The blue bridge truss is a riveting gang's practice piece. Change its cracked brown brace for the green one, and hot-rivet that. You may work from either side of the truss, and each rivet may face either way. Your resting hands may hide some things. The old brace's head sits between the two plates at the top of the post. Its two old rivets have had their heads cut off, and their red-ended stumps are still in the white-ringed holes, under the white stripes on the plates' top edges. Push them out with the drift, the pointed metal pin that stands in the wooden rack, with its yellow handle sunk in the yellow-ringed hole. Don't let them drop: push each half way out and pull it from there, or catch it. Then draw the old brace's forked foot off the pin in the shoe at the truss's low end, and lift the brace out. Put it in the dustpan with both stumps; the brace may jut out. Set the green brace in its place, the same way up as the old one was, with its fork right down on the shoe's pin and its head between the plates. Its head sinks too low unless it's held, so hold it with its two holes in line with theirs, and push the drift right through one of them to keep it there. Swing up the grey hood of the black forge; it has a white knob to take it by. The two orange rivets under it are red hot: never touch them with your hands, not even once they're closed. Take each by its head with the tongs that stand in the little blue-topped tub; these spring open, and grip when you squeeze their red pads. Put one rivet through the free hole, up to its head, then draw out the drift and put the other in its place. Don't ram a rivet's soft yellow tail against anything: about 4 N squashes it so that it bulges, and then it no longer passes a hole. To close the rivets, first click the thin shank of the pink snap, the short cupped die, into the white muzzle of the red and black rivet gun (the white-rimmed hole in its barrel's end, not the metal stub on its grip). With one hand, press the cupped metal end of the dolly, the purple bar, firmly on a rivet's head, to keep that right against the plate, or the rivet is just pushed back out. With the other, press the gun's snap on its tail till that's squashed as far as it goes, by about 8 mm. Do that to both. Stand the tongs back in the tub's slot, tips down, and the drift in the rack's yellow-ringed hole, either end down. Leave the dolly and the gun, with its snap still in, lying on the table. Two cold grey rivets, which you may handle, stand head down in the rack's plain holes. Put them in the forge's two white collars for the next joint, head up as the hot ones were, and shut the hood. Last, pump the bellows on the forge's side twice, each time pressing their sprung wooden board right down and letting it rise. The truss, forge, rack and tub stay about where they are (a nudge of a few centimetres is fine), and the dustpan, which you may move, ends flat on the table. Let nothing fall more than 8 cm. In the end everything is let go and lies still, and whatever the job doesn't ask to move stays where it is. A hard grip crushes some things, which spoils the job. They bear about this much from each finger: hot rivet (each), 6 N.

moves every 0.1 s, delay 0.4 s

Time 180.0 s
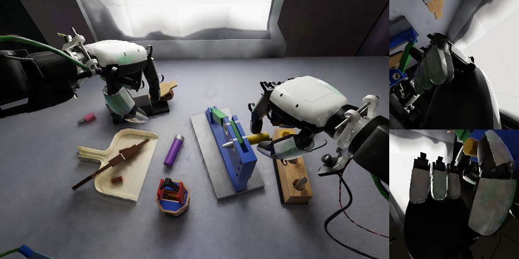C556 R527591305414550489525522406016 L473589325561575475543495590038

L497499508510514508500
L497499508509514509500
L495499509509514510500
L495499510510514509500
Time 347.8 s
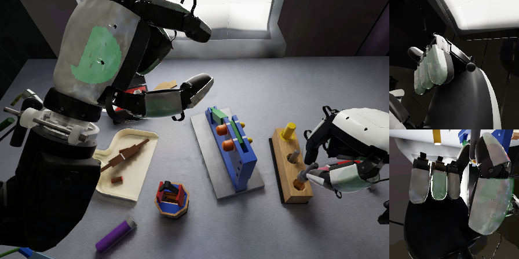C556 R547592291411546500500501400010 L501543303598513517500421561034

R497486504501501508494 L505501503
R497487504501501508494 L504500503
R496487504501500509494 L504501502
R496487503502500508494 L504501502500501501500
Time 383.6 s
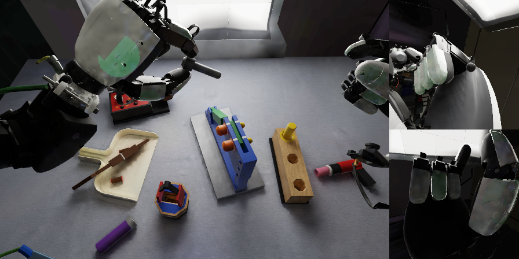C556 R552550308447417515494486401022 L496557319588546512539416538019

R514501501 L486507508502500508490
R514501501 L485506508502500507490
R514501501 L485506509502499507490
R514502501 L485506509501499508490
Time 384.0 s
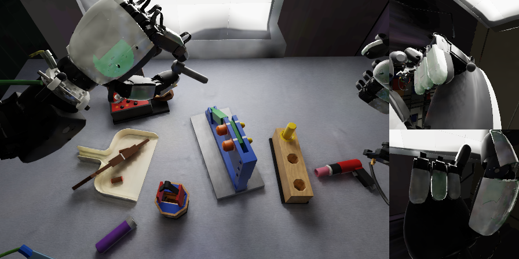C556 R559550308447417515493486401022 L491561321582557512549421536019

R509502500 L489504506501499506490
R507502500 L489502507502499505490
R506501500 L488503507502499506490
R507501500 L486505508501499507490
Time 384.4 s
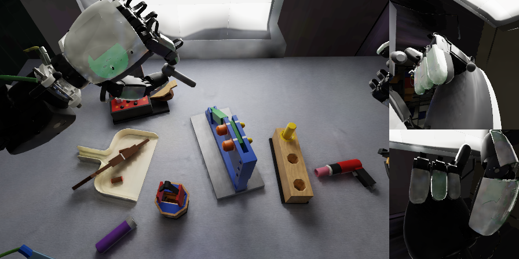C556 R564550308446417514494487401022 L487565324576564513558426534019

R507501500 L485505509501499507490
R507501500 L485504509502499507490
R506501501 L489502508502499505490
R503501501 L489502507502499505490
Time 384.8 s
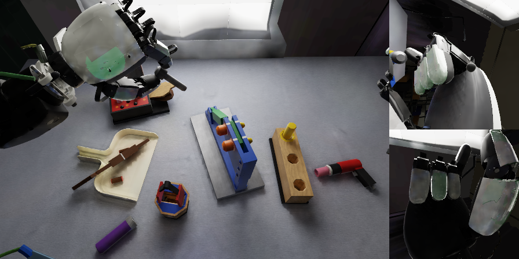C556 R567550308446417514494487401022 L483567325570571514564431533019

L488504507502500506490
L487505508501500507490
L486504510501499507490
L486504510502499506490
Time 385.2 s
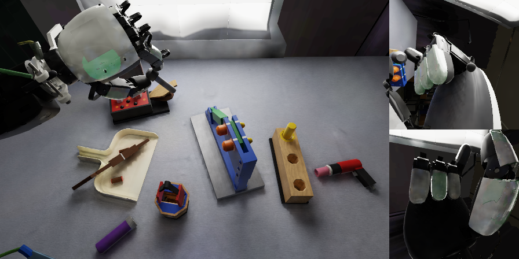C556 R569550308445417514494487401022 L479570328563576515570436532019

L489502507502499505490
L490503507502499505490
L490505507501500506490
L488505508501500507490
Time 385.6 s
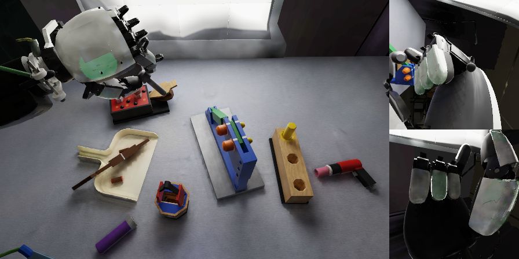C556 R569550308445417514493487401022 L475572329556581515575442531019

L487505510502499507490
L488505509502499507490
L493503506501499504490
L493503506501500504490
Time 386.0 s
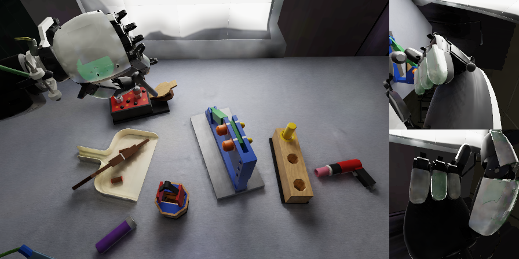C556 R569550308445417514494487401022 L470575332548586517581449530019

L491504507502500506490
L489505509502500507490
L489504509502499506490
L488504510502499507490
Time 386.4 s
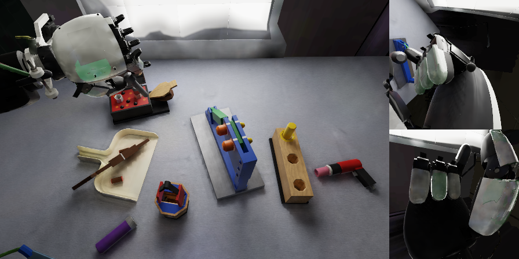C556 R569550308445417514494487401022 L466577334541590519585456530019

L492503507501500505490
L493502508501500505490
L492504509502500506490
L490504511502500507490
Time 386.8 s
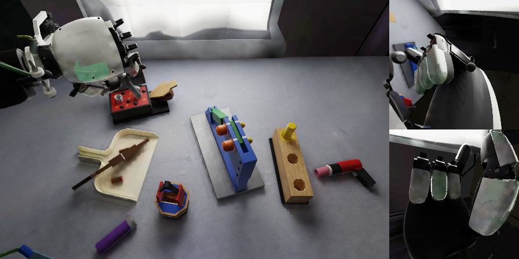C556 R569550308445417514494487401022 L462579336533592520588462529019

L490505511502500507490
L490504511502500507490
L491505511502500507490
L492505511502500507490
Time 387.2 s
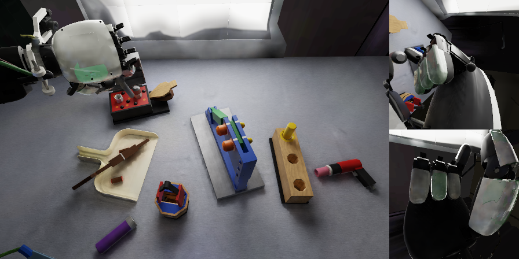C556 R569550308445417514494487401022 L457582339523595521592471527019

L493504511502500506490
L494504510502500506490
L495504510502500505490
L496503508501500504490
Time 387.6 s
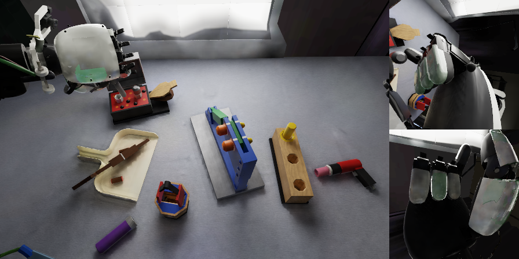C556 R569550308445417514494487401023 L453584342513596523595481526019

L497502507501501504490
L498502508502501504490
L498502508502500503490
L499503506501500503490
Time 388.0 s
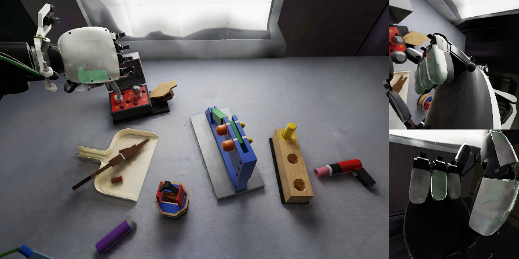C556 R569550308445417514494487401023 L450587345505597525596489525019

L499503506501501503490
L499502506501500503490
L499501506501500503490
L500501505
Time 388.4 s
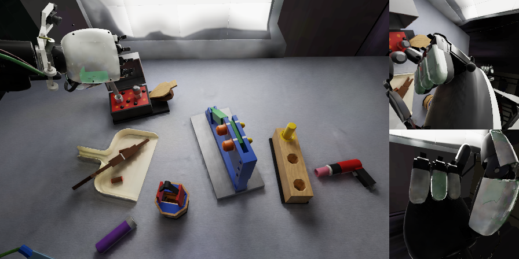C556 R569550308445417514494487401023 L448588348500596526597494524019

L500500505501500502490
L500502503
L501503502
L501505501
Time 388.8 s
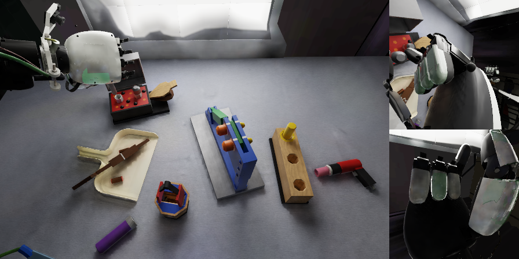C556 R569550308445417514494487401023 L447589349495596527597498524019

L500505501
L500506501
L500506501
L500506501500501501490
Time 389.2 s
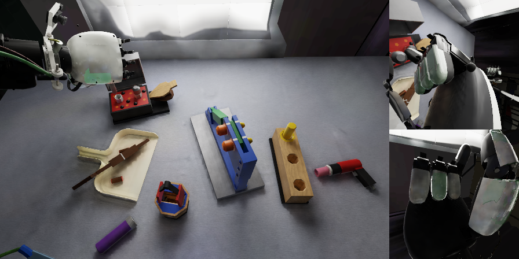C556 R569550308445417514494487401023 L447590350494596528597499523019

L501504500
hold
hold
hold
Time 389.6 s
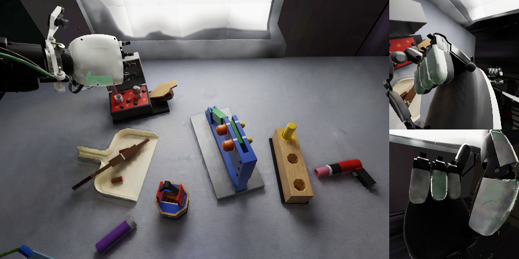C556 R569550308445417514494487401023 L447592351493596529597500524019

hold
L500502500
L500503500501500499490
L500504500
L500505500
L500504500
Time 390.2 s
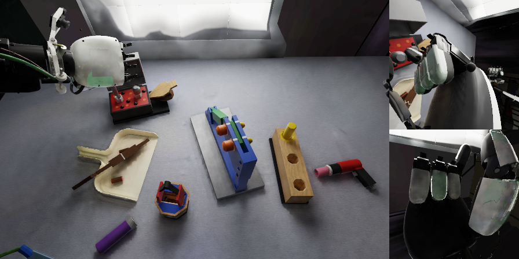C556 R569550308445417514494487401023 L447592351493596529597500523019

L501504500
L501504500
L500504500
L500503500
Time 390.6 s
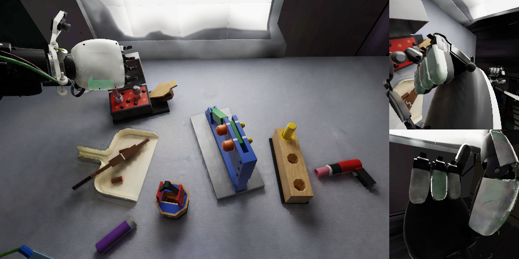C556 R569550308445417514494487401023 L447594351493595529597500523019

L500503500
L500504500
L500506500
L500507500
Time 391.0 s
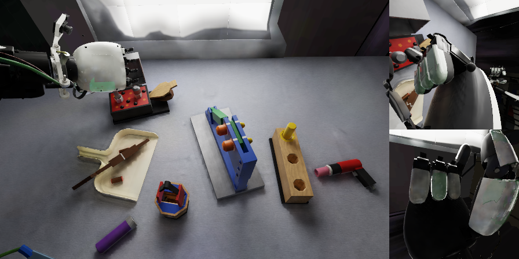C556 R569550308445417514494487401023 L447595351493595529597500523019

L500507500
L500507500
L500508500
L500507500
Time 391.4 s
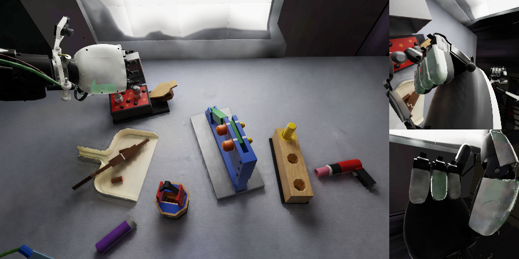C556 R569550308445417514494487401023 L447597351494595530597499523019

L500507499
L500508500
L500507500
L500508500
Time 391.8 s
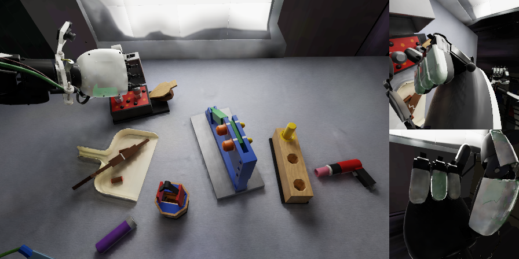C556 R569550308445417514494487401023 L447599351494595530597499523019

L500508500
L500507500
L500507500
L500507500
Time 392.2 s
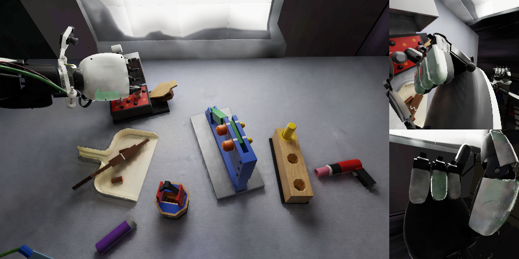C556 R569550308445417514494487401023 L447601351494595530597499523019

L500507500
L500504499
hold
hold
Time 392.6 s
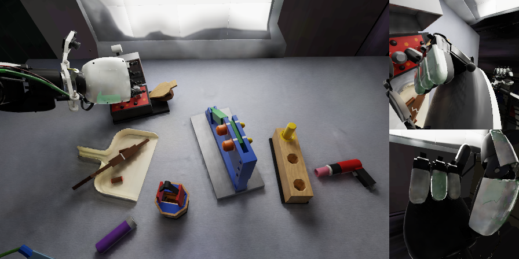C556 R569550308445417514494487401023 L447604351494595529597499523019

hold
L499500500501499499519
L499500500501500500519
L500501499500500500515
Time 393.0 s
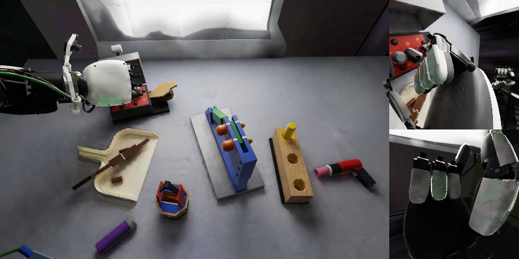C556 R569550308445417514494487401023 L447606351494595529597499523019

L500500500500500500509
L500500501500500500507
L500500501500500500506
L500499501500500500505
hold
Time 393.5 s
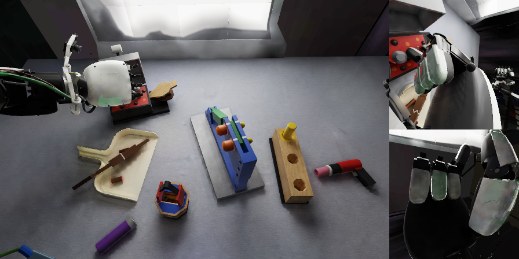C556 R569550308445417514494487401023 L447606351494595530597499523026

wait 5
L500493498
L500486497
L500476497501499499500
L499470498502498500500
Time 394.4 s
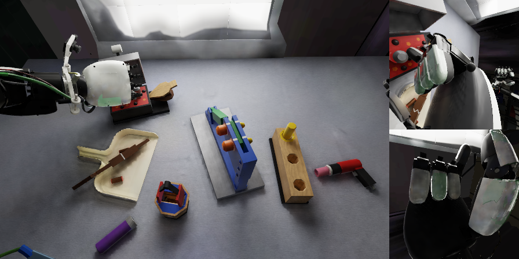C556 R569550308445417514494487401023 L447606351494595530597499523028

L496461502504495501500
L495455506507492501500
L496455515509490502500
L497459522509489503500
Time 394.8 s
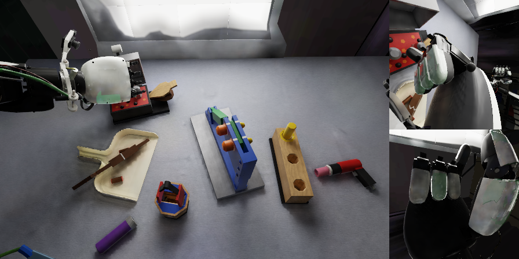C556 R569550308445417514493487401023 L448603349494596529597499523028

L501473530509491502500
L505486531508493501500
L509497527505495501500
L509501516502498500500
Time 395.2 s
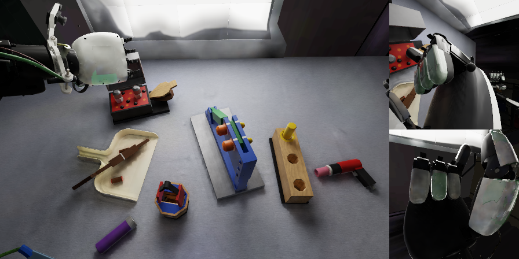C556 R569550308445417514493487401023 L447589351489593534595500531028

L509501513502499500500
L507501514502498500500
L505501514
L506501512502498500500
